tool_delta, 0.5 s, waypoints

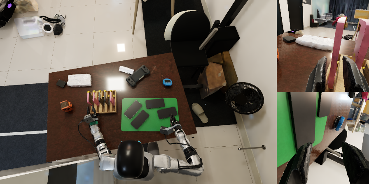R 220 1060 201, -20 54 82, -14 -84 52, 44. L -361 1051 276, -27 -12 96, 96 1 27, 26. Camera 1151, -1 94 35, 100 1 0

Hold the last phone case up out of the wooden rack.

R500501500500501500501 L499499504497500499501
